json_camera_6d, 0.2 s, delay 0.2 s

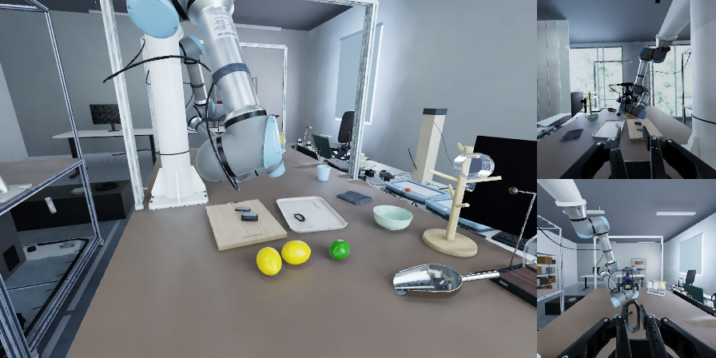R -89 -229 1237, -28 -27 92, 96 -8 27, 30. L -154 -265 1435, 30 29 -91, -96 9 -28, 46. Camera 464, 0 -95 -31
{"right": {"position": [-0.089, -0.229, 1.237], "rotation": [0.003, -0.959, -0.284, 0.959, -0.078, 0.273], "gripper": 0.030}, "left": {"position": [-0.154, -0.265, 1.435], "rotation": [0.000, -0.952, -0.306, -0.955, 0.090, -0.282], "gripper": 0.046}}

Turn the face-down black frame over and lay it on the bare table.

{"right": {"position": [-0.094, -0.232, 1.236], "rotation": [0.008, -0.953, -0.304, 0.956, -0.082, 0.282], "gripper": 0.000}, "left": {"position": [-0.154, -0.266, 1.436], "rotation": [0.000, -0.952, -0.306, -0.955, 0.091, -0.282], "gripper": 0.046}}
